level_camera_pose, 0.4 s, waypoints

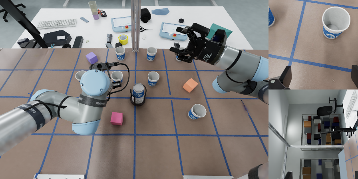R 154 307 404, -87 0 50, 0 100 0, 87. L -142 546 327, -9 87 49, 98 0 18, 88. Camera 734, 0 87 49, 100 0 0
R538577351413500550500600500087 L465637332491587549598500518088

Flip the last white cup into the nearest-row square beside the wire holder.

L502633330500587550600500500088
